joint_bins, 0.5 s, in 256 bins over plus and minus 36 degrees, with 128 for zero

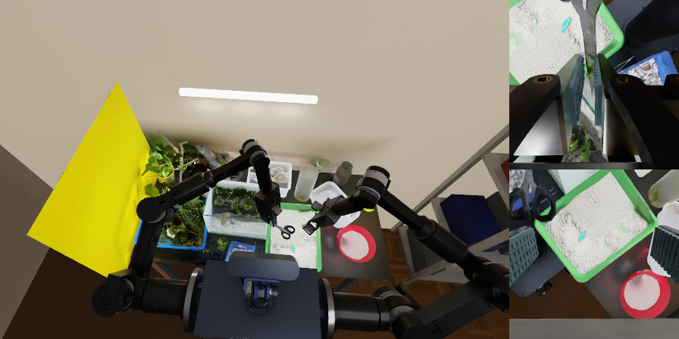R joints 42 39 -109 119 94 10, 317 -181 389, 26 20 -94, 79 -61 9, 84. L joints -22 98 -50 58 -96 -114, 329 -41 304, -15 -18 -97, -79 61 0, 8. Camera -118 14 1315, 57 3 -82, 7 -100 1

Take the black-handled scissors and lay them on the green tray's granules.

123 153 126 138 111 147 255 128 128 128 128 128 128 3
